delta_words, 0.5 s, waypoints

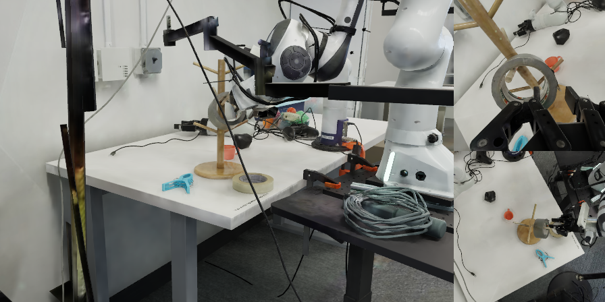R 51 183 1181, -27 44 86, 89 45 5, 40. Camera 391, 0 25 97, 100 -1 0

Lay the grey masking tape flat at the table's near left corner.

R left 7 down 17 away 21 tipnear 1 ccw 1 tipleft 1 close 4
